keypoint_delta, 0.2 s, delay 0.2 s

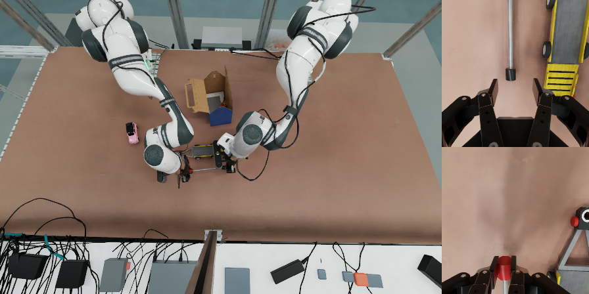R -159 890 166, 15 99 2, -13 0 99, 20. L 28 856 199, -23 97 -5, -13 2 99, 56. Camera 932, 1 95 32, 100 -1 0

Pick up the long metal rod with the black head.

R508519498493500517499500478 L502495511495497502491500510
